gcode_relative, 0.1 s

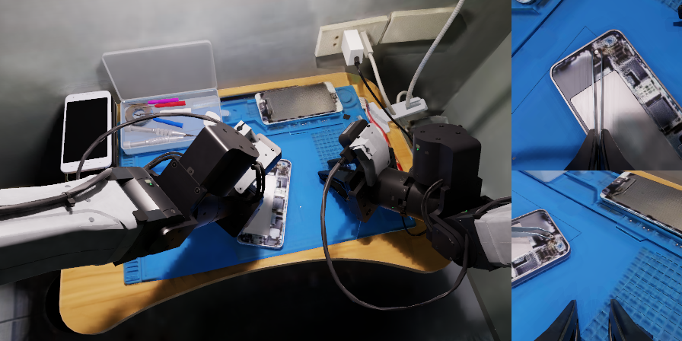R 306 -144 24, 55 63 -55, 75 -67 -1, 24. L 275 -4 26, 44 -41 -80, -69 -73 0, 5. Camera 53 2 548, 44 -4 -90, -4 -100 3

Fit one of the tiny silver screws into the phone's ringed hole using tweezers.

T2 G91 G1 X-1.7 Y1.4 Z2.2 A0.0 B0.0 C0.0 S3.9
